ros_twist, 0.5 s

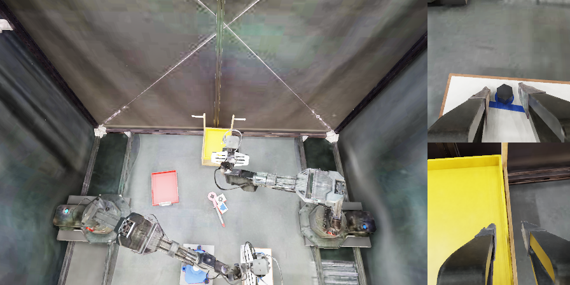R 292 -61 141, 81 -5 -58, -6 -100 1, 20. L -164 -201 76, 11 -83 -54, -99 -13 0, 23. Camera -167 16 1135, 44 0 -90, 2 -100 1

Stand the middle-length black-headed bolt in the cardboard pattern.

right_twist: {linear: {x: 0.000, y: 0.000, z: 0.000}, angular: {x: 0.00, y: 0.00, z: 0.00}}
right_gripper: {position: 0.020}
left_twist: {linear: {x: 0.000, y: 0.076, z: 0.083}, angular: {x: 0.16, y: -0.02, z: 0.05}}
left_gripper: {position: 0.024}
